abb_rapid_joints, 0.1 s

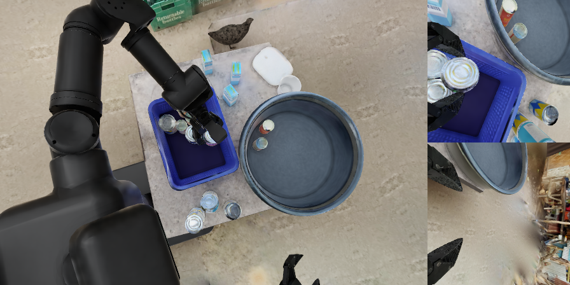R joints 7 -8 -19 -116 12 46 41, 482 -348 205, 78 19 -59, 25 -97 1, 95. L joints 113 105 75 -129 53 44 -2, 281 221 134, 15 -31 -94, -91 -42 -1, 72. Camera 239 81 1113, 4 11 -99, 95 -30 1
T_ROB_R: MoveAbsJ [7.1,-7.8,-18.9,-115.6,11.7,46.5,40.9], vmax, fine, tool0;
T_ROB_R: g_MoveTo 94.6;
T_ROB_L: MoveAbsJ [112.7,105.2,74.8,-128.5,52.9,44.2,-1.7], vmax, fine, tool0;
T_ROB_L: g_MoveTo 72.0;

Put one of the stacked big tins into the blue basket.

T_ROB_L: MoveAbsJ [115.1,107.3,73.4,-124.8,51.2,41.2,-1.4], vmax, fine, tool0;
T_ROB_L: g_MoveTo 30.3;
